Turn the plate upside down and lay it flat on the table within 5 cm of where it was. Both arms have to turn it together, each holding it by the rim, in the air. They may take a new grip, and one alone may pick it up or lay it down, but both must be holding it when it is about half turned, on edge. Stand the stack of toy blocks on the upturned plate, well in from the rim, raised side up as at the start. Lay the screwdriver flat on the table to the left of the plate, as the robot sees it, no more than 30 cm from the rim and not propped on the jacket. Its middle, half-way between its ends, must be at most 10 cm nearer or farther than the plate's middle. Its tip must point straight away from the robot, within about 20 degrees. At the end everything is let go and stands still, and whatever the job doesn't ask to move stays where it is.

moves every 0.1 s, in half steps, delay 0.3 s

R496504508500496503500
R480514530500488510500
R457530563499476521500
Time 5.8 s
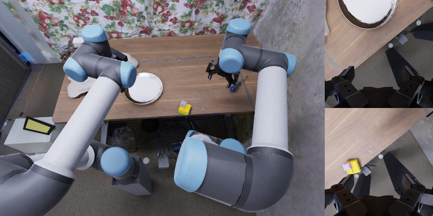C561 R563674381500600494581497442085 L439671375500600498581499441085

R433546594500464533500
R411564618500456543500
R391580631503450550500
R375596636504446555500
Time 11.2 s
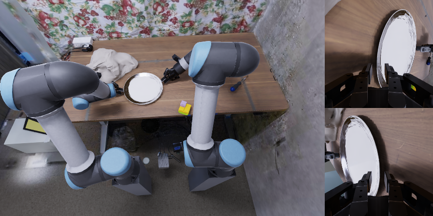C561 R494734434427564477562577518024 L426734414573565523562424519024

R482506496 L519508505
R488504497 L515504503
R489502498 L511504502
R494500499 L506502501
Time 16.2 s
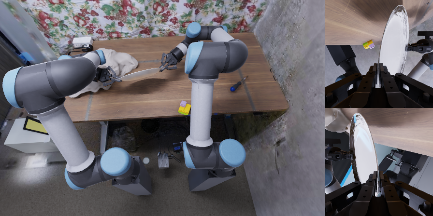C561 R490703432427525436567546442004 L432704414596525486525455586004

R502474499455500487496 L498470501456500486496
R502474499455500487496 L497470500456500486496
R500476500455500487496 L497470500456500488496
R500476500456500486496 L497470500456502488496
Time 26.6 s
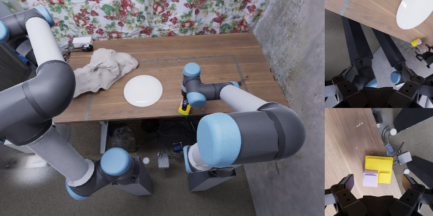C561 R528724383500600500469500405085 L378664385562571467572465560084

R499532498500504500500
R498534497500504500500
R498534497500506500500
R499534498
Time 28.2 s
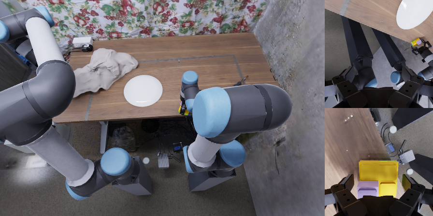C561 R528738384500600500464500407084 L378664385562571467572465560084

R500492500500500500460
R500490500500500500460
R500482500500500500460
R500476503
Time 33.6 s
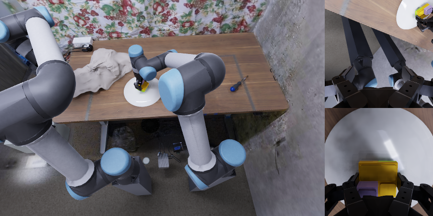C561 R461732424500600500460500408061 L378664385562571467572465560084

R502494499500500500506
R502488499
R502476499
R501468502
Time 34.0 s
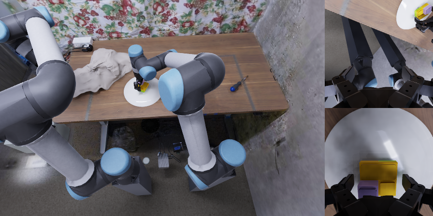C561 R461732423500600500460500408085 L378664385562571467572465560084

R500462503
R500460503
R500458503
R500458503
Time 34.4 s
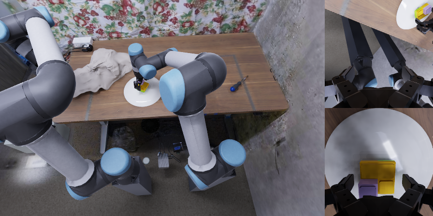C561 R461729423500600499460499408085 L378664385562571467572465560084

R500464503
R500470503
R500480503
R500484503
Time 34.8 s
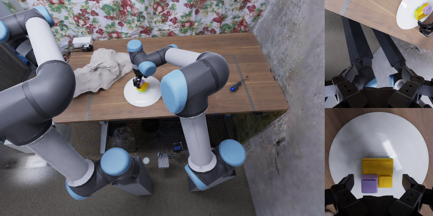C561 R461724423500600499460499408085 L378664385562571467572465560084

R500488503
R500490503
R500490503
R500490503
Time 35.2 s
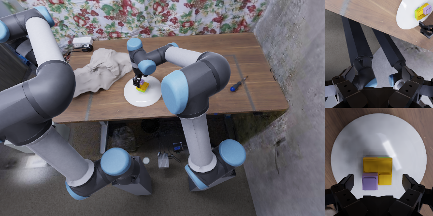C561 R461722423500600499460499408085 L378664385562571467572465560084

R500492503
R500496500
hold
hold
hold
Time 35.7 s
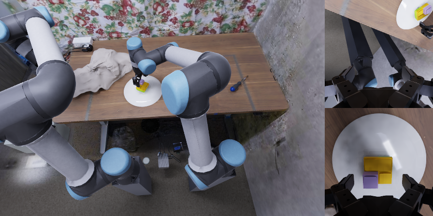C561 R461721423500600499460499408085 L378664385562571467572465560084

hold
R510502507500504500500
R542504526500516500500
R590506549500534500500
R642508570500550500500
R686512582500566500500
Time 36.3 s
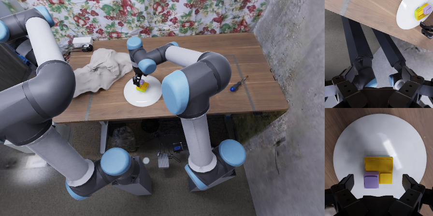C561 R462721424500600500459500409085 L378664385562571467572465560084

R723514581500578500500
R755516570500588500500
R777516553500594500500
R790518530500600500500
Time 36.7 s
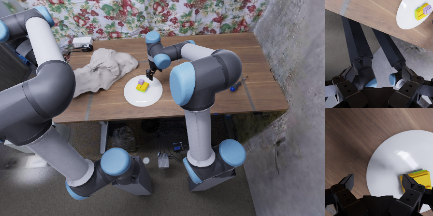C561 R488722437500600500432500427085 L378664385562571467572465560084

R791518502500602500500
R785520474500602500500
R766518450500600500500
R743518433500594500500
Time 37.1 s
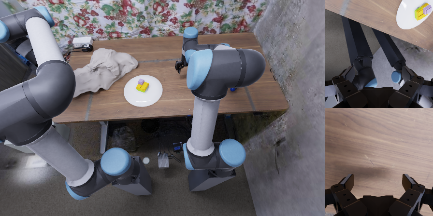C561 R538725446500600500402500478085 L378664385562571467572465560084

R712516422500586500500
R678516420500576500500
R639514424498564501500
R601510438498548501500
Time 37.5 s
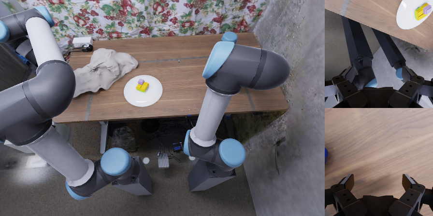C561 R586728437500600500408500539085 L378664385562571467572465560084

R560508460500528500500
R525504481500512500500
R505504494
hold
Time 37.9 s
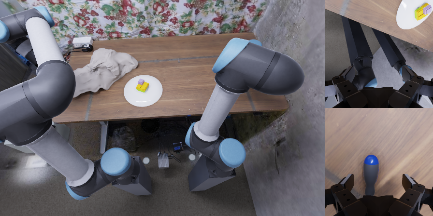C561 R610730425500600500429500570085 L378664385562571467572465560084

hold
hold
R499506498500500500490
R499510498500500500490
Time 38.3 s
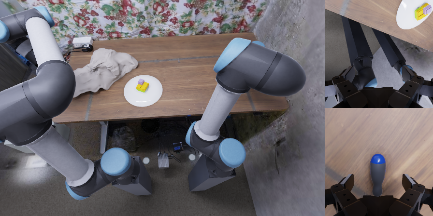C561 R612730424500600500431500572085 L378664385562571467572465560084

R499520498500500500480
R499528498500500500489
R498532497498500501480
R498532497498500501490
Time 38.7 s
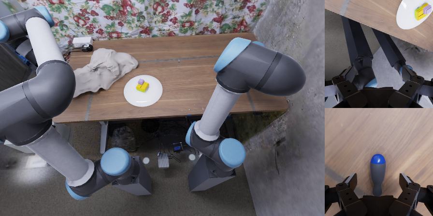C561 R612731424500600500431500572074 L378664385562571467572465560084

R498532497498500501491
R498530497
R498524497
R498518497
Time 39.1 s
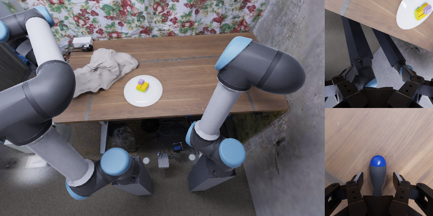C561 R612735424500600500431500572053 L378664385562571467572465560084

R499512498
R499508498
R499506498
R499504498
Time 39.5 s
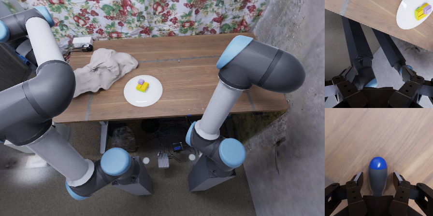C561 R612738423500600500431500572053 L378664385562571467572465560084

R499502498500500500460
R499500498500500500460
R499498498500500500460
R500496500500500500464
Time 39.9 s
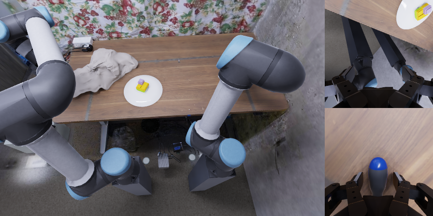C561 R612738423500600500431500572052 L378664385562571467572465560084

R500492500500500500472
R500488500500500500472
R501480502500500500472
R502474503
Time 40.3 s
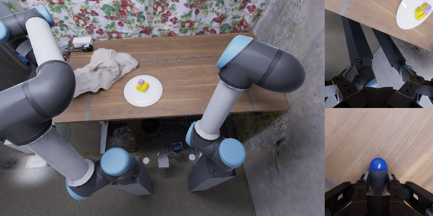C561 R612738423500600500431500572028 L378664385562571467572465560084

R502468503
R502468503
R502466503
R504468505
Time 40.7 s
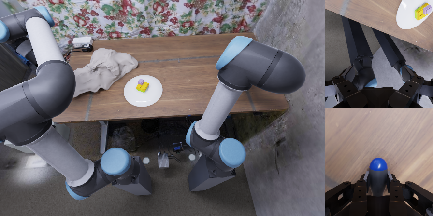C561 R612736423500600499431500572028 L378664385562571467572465560084

R502472503
R502478503
R502486503
R504490505
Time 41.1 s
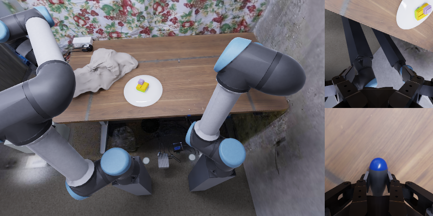C561 R612731423500600499431500572028 L378664385562571467572465560084

R502494503
R502494503
R502494503
R501496502
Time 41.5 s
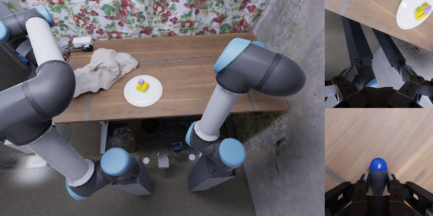C561 R612730423500600499431500572028 L378664385562571467572465560084

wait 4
R494498505
R473496521500496500490
R439492542500490500490
R402490562500484500490
R364488576500480500490
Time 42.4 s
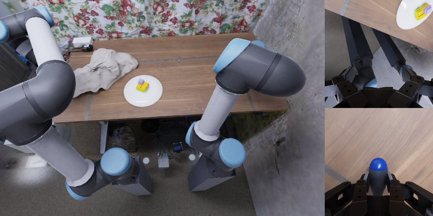C561 R611729424500600500431500572028 L378664385562571467572465560084

R327484584500474500490
R291482582498470501490
R258480572498468501490
R227480555498466501490
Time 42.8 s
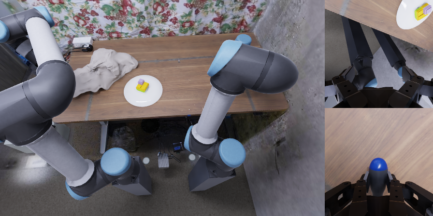C561 R593726435500600501424500565028 L378664385562571467572465560084

R201478530500464500490
R183478500499464498490
R295488488497478500490
R291490466497476500490
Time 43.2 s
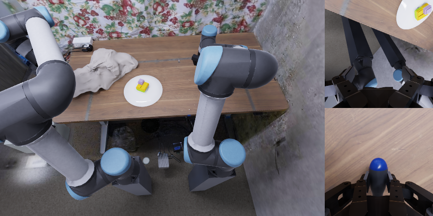C561 R548721447500600501412500548028 L378664385562571467572465560084

R263486439498472501490
R289488444500476500490
R299490424500478500490
R284490395499474498490
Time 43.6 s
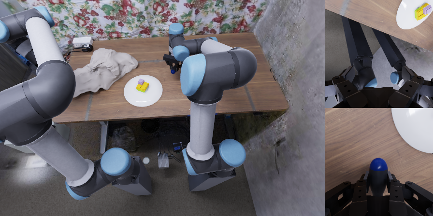C561 R505718444500600500405500532028 L378664385562571467572465560084

R309490404499476498490
R332492395499478498490
R330492376500478500490
R285486330498472501490
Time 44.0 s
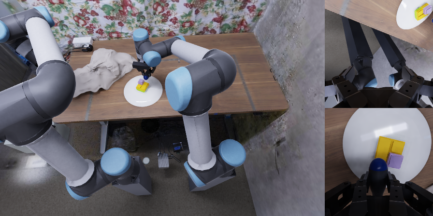C561 R464714429500600501401500516028 L378664385562571467572465560084

R325490337497476500490
R364494357499482498490
R402498388499486498490
R441502429500492500490
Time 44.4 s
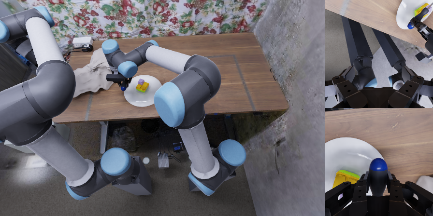C561 R432711405499600501400499502028 L378664385562571467572465560084

R475504467
R493506490
R499508498
R499508498
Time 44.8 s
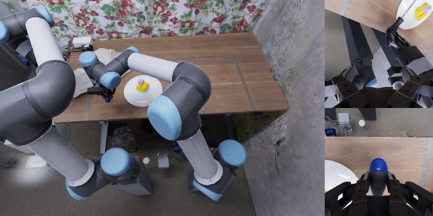C561 R415709387499600500400499494028 L378664385562571467572465560084

R500508497
R500506497
R499506498
R499504498
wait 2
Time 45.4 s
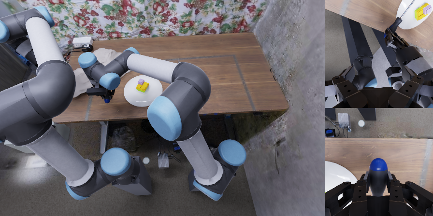C561 R415710387500600500400500493028 L378664385562571467572465560084

hold
R500506500
R500510500
R500522500
R502528499
R502536499
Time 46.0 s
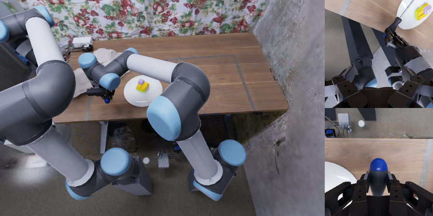C561 R415711387500600500400500493028 L378664385562571467572465560084

R502534499
R502536499
R502536499
R502536499
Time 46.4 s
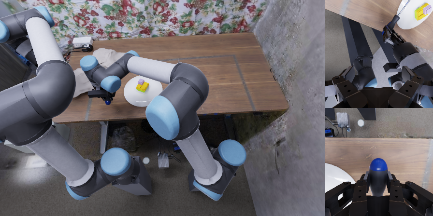C561 R415715387499600500400499493028 L378664385562571467572465560084

R502536499
R502536499
R502536499
R502536499
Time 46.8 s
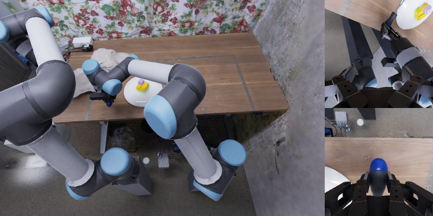C561 R415721387499600500400499493028 L378664385562571467572465560084

R503536498
R503536498
R503536498
R502536499
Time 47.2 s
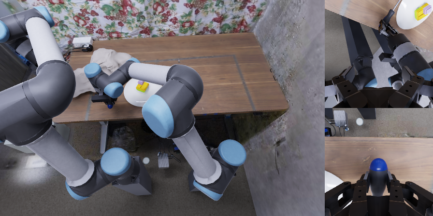C561 R415726387499600500400499493028 L378664385562571467572465560084

R502536499
R502534499
R503532498
R503524498
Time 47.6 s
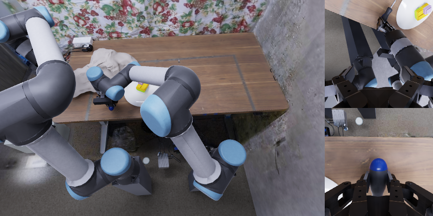C561 R415732387499600500400499493028 L378664385562571467572465560084

R502518499
R502510499
R502508499
R502504499499498498530
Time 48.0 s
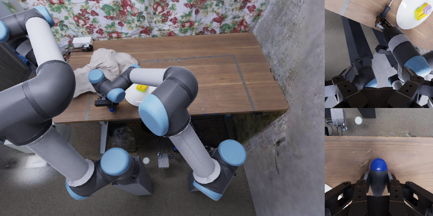C561 R415737387499600500400499493028 L378664385562571467572465560084

R502502499499498498530
R502502499499500498530
R500500500500500500521
R500494500500500500510
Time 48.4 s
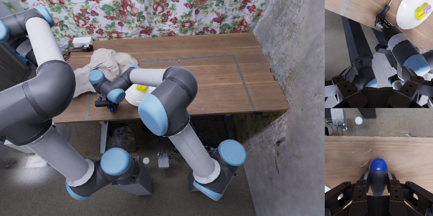C561 R415738387500600500400500493032 L378664385562571467572465560084

R500490500
R500480500
R498470501
R498462501
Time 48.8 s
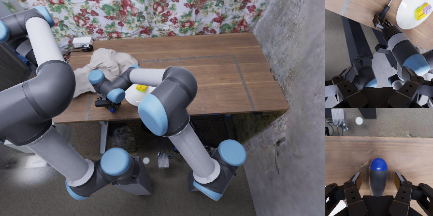C561 R415738386500600500400500493058 L378664385562571467572465560084

R498460501
R498460501
R497458502
R497458502501500502513
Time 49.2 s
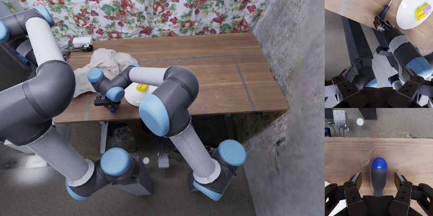C561 R415734386501600499400501493058 L378664385562571467572465560084

R497458502501500502513
R498460501501500502525
R498460501501500502514
R498464501500500500512
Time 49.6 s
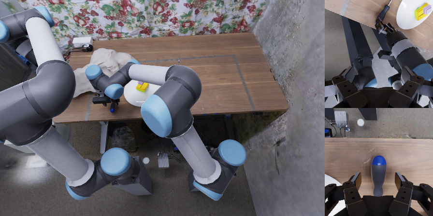C561 R415729386501600499400501493065 L378664385562571467572465560084

R497470502
R497480502
R498486501
R498488501
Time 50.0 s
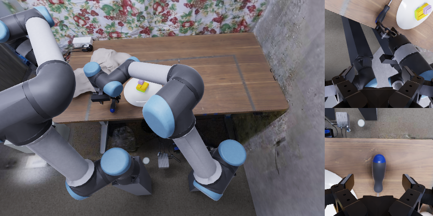C561 R415724386501600499400501493085 L378664385562571467572465560084

R498488501
R498490501
R498490501
R498492501
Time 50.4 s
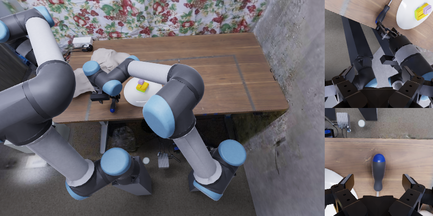C561 R415723386501600499400501493085 L378664385562571467572465560084

R500496500
hold
hold
hold
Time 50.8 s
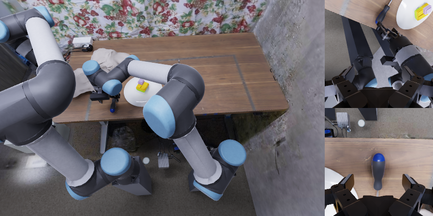C561 R415722387501600499400501493085 L378664385562571467572465560084

hold
hold
hold
hold
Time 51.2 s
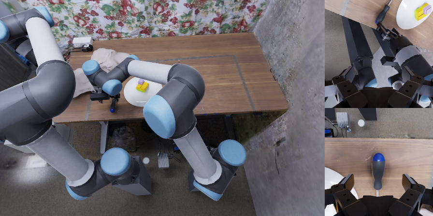C561 R415722387501600499400500493085 L378664385562571467572465560084

hold
hold
hold
hold
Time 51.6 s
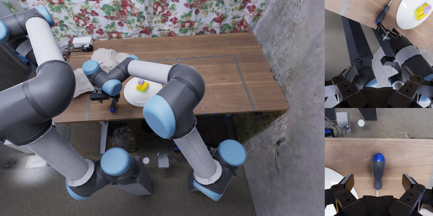C561 R415722387501600499400500493085 L378664385562571467572465560084

hold
hold
hold
hold
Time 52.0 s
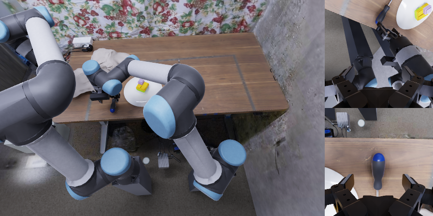C561 R415722387501600499400500493085 L378664385562571467572465560084

done
